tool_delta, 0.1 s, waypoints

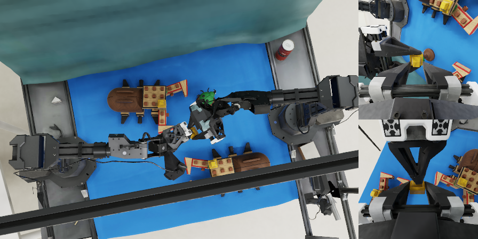R 44 1142 196, -59 73 -34, -47 3 88, 31. L 20 1124 184, 65 69 32, -59 72 -37, 26. Camera 1399, 0 98 21, 100 0 0

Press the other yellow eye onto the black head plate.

R504500501500501501469 L501490503503502499499
